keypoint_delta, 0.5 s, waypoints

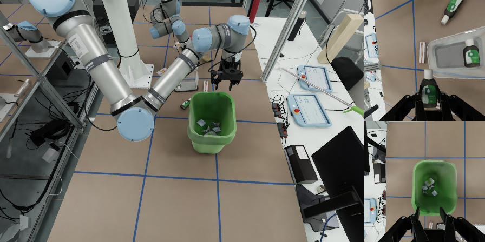R 192 647 636, 0 100 -1, -100 0 6, 61. L 94 875 1115, 40 91 7, -92 39 7, 40. Camera 1021, -1 82 57, 100 1 0

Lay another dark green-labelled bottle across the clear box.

R500500500496500501505500500 L463463427529490486504492501
